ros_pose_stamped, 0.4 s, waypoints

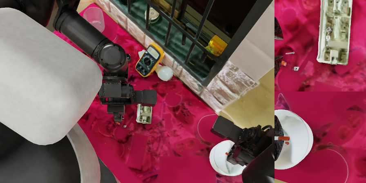R 402 -337 106, 0 0 -100, 96 26 0, 5. L 237 46 44, 0 -1 -100, -71 -71 0, 27. Camera 119 -177 939, 24 25 -94, 73 -69 0
right_pose: {position: {x: 0.4024, y: -0.3374, z: 0.1063}, orientation: {x: -0.607, y: -0.794, z: 0.000, w: 0.002}}
right_gripper: {position: 0.0048}
left_pose: {position: {x: 0.2366, y: 0.0458, z: 0.0441}, orientation: {x: 0.923, y: -0.384, z: 0.002, w: 0.002}}
left_gripper: {position: 0.0273}

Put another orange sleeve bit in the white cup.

right_pose: {position: {x: 0.4064, y: -0.3473, z: 0.1064}, orientation: {x: -0.609, y: -0.793, z: 0.001, w: 0.000}}
right_gripper: {position: 0.0000}
left_pose: {position: {x: 0.2317, y: 0.0373, z: 0.0386}, orientation: {x: 0.923, y: -0.384, z: 0.001, w: 0.002}}
left_gripper: {position: 0.0279}
